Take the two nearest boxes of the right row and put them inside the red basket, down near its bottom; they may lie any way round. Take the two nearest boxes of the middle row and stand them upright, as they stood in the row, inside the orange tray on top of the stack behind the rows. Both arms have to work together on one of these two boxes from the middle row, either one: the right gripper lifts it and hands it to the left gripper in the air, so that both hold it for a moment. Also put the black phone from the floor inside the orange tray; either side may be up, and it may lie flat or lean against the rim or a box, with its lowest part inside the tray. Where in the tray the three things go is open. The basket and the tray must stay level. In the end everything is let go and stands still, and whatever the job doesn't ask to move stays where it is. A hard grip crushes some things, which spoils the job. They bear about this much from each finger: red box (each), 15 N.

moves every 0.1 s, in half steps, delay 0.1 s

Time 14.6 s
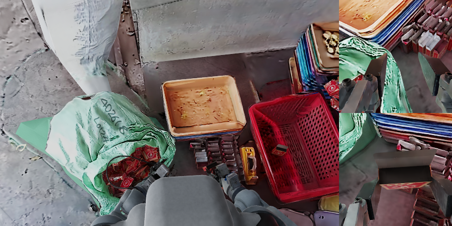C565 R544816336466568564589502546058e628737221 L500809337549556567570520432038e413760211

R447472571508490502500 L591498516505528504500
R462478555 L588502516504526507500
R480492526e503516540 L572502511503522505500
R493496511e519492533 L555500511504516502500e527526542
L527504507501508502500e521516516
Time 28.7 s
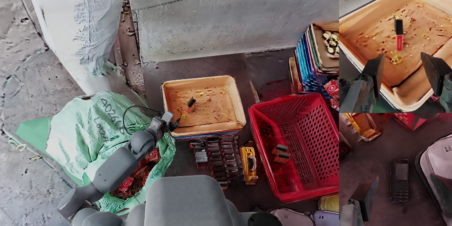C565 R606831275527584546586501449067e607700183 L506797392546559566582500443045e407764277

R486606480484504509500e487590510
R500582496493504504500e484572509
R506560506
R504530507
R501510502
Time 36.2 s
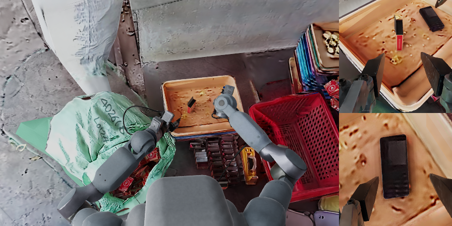C565 R570822419515589543594501466067e608747310 L506797392546559566582500443045e407764277

R479480369517484497500
R483490364515484498500
R482498362513486499500
R483500364513486499500
R483504361511486498500
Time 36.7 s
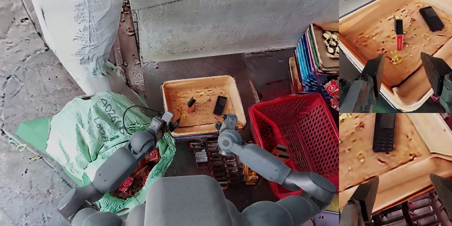C565 R569816386513579560597501477067e629742285 L506797392546559566582500443045e407764277

R485508360508486498500
R485512360506486499500e535464426
R487522359503488501500e528466430
R489528358498488501500
R492536363496488500500
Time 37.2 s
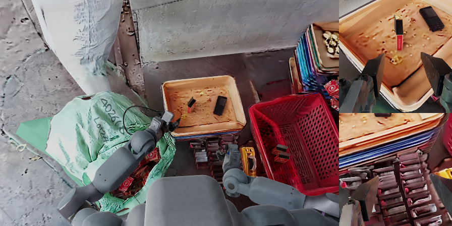C565 R568818353508573568599501488067e639732267 L506797392546559566582500443045e407764277

R491544366494488501500
R492554368488488500500
R496560370486490499500
R496562379486490499500
R499566380484490500500
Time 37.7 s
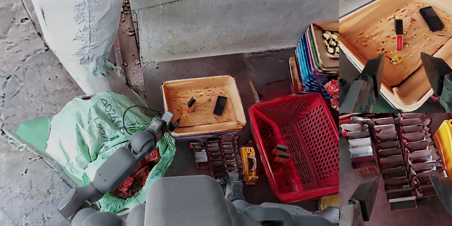C565 R566829322501577563600500498067e642726259 L506797392546559566582500443045e407764277

R501564411487492501500
R502562441490494499500e492520475
R501554481e487530478
R502550503
R503528512
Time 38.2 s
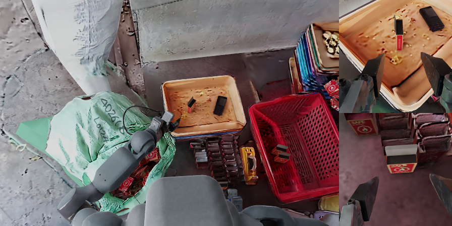C565 R566843306497582557600500504067e641729254 L506797392546559566582500443045e407764277

R502508508
R498500504
R498500504
R498500504
hold
hold
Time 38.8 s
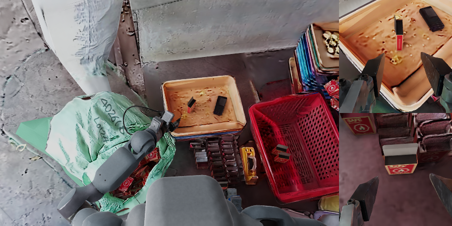C565 R566847307498582557600500503067e640732254 L506797392546559566582500443045e407764277

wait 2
R499518514
R498538529
R502546536
R504546535
R504540530
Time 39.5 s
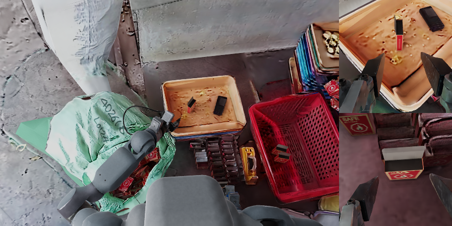C565 R565854312497582557600501504067e637736254 L506797392546559566582500443045e407764277

R502536527
R502530522
R502528520
R503516512500500500495
R504508507500500500495
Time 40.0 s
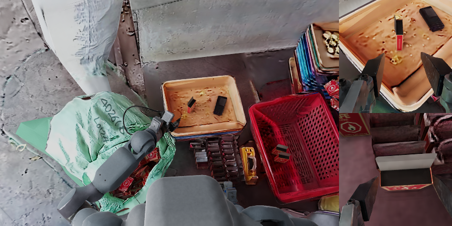C565 R565862318498582557600500503066e634742255 L506797392546559566582500443045e407764277

R501502502500500500494
R503502501500502500494
R500500500500500500494
R500500500500500500494
R500500500500500500494
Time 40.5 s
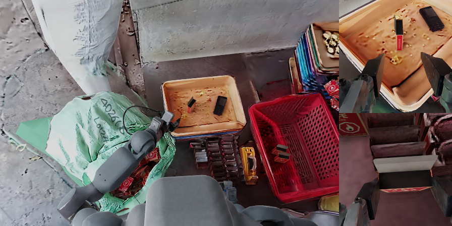C565 R565862318498582557600501503058e634742256 L506797392546559566582500443045e407764277

R502500499500500500495
R501476495500500500495
R501454490500500500507
R497436488
R493428488
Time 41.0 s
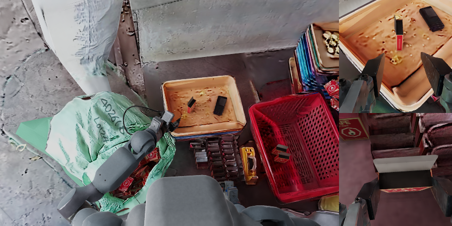C565 R566857318498582557600500503058e636738256 L506797392546559566582500443045e407764277

R490410499505500501500
R489394509508500502500
R486382524513498502500
R485374537515498503500
R481376546514500504500
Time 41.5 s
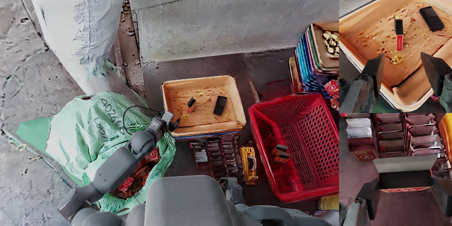C565 R566832320499578562600499503058e642726257 L506797392546559566582500443045e407764277

R481376558515500503500e514458504
R478394580514498504500e506480506
R477412595508498502500
R477430618507500500500
R473442632506500503500
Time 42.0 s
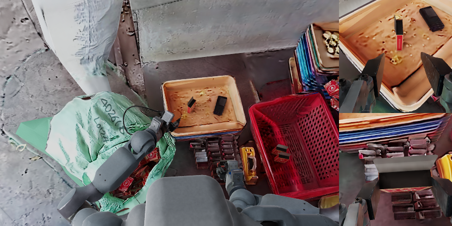C565 R561808338498573568600500504058e643721260 L506797392546559566582500443045e407764277

R474462638504500502500
R479474642502500499500
R480486639500502500500
R483492640498502501500e443578566
R482500638496502500500e440564575
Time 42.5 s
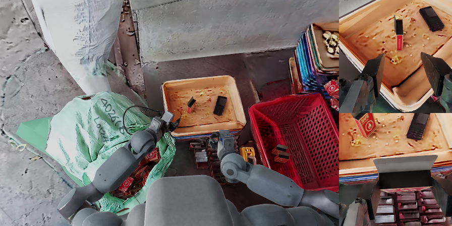C565 R554802371496574567600501505058e634739273 L506797392546559566582500443045e407764277

R483504637496502500500
R484516635495502499500
R484530630490502499500
R486554610487502498500e445496595
R491570596486502499500e452482588
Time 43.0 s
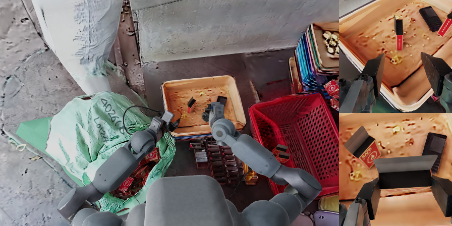C565 R548807403496578562600501505058e618750293 L506797392546559566582500443045e407764277

R500572560489500497500
R504564535
R505554513
R502544503e500480521
R501536502e504474523
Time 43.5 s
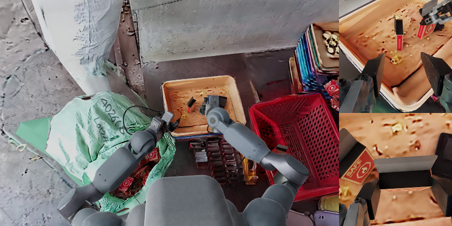C565 R546822415496582557600502505058e610749304 L506797392546559566582500443045e407764277

R506534503
R505520501
R502508499
R497502499
hold
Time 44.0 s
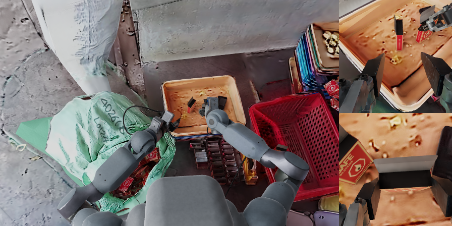C565 R547826416497582557600501505058e611747307 L506797392546559566582500443045e407764277

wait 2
R499500498500500500514
R499500498500500500514
R499480487500500500511
R502462476e527470503
R500444468e537460499
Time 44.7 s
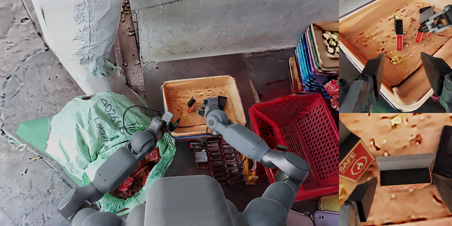C565 R547826414497582557600500505071e611746307 L506797392546559566582500443045e407764277

R501434467
R496420458
R499410454
R496402458
R495402456e535452496
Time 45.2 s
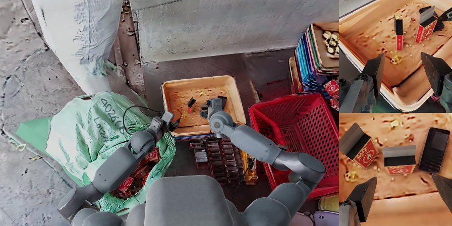C565 R548807403497583556600500504071e621738304 L506797392546559566582500443045e407764277

R494424466e529452502
R497444479
R499476487
R501490497
hold
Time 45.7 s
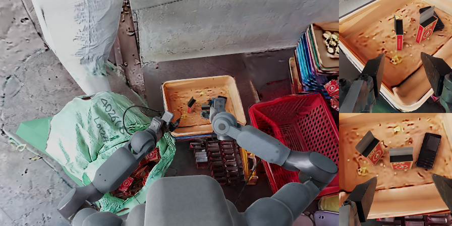C565 R548794397497582557600501505071e626730303 L506797392546559566582500443045e407764277

hold
hold
hold
hold
hold
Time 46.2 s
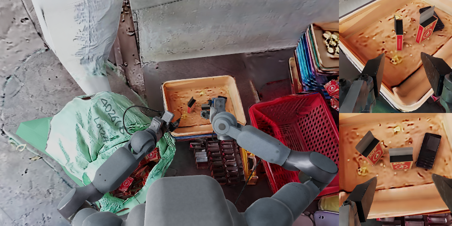C565 R548794397496582557600501505071e626730303 L506797392546559566582500443045e407764277

hold
hold
hold
hold
hold
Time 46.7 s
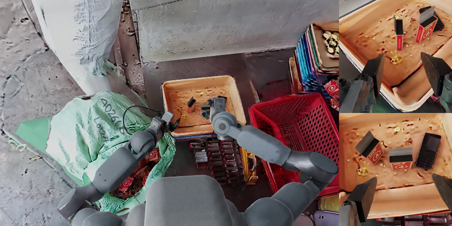C565 R548793397497582557600501505071e626730303 L506797392546559566582500443045e407764277

hold
hold
hold
hold
hold
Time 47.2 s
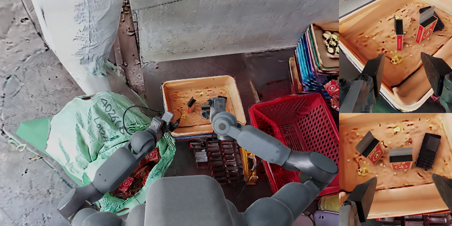C565 R548793397497582557600501505071e626730303 L506797392546559566582500443045e407764277

done
